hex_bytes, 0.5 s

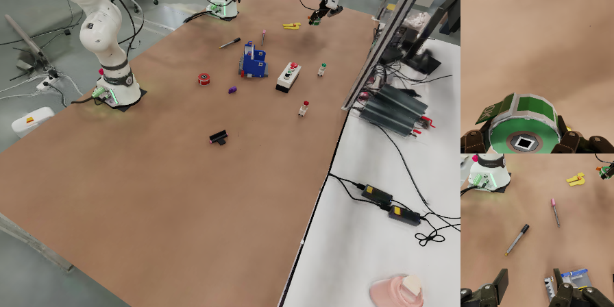R 47 513 1281, 24 80 55, 95 -8 -30, 59. L 610 793 1714, -23 93 28, -77 0 -64, 70. Camera 863, 5 80 60, 100 -6 0

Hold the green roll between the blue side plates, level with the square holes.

7EE80C8067FE7F780353E72EB737446916D55C5A99
